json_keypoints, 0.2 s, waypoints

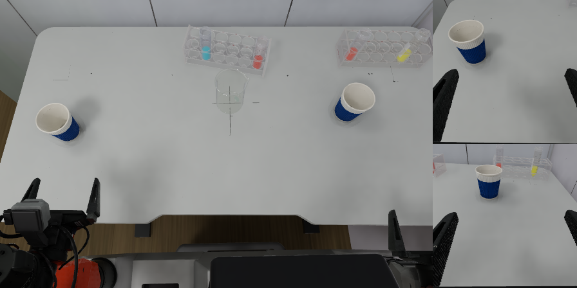R 117 -332 142, 100 0 2, 0 -100 7, 101. L 176 335 154, 98 3 -20, 2 -100 -7, 101. Camera 50 53 698, 36 0 -93, 0 -100 0
{"right": {"points": [-3.3, -331.5, 139.8, 116.8, -271.4, 138.1, 116.5, -391.7, 146.4]}, "left": {"points": [58.6, 331.2, 178.1, 177.0, 274.7, 149.2, 174.9, 395.3, 158.2]}}

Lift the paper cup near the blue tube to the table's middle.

{"left": {"points": [92.0, 348.7, 183.6, 208.4, 299.9, 146.4, 205.9, 407.9, 154.5]}}
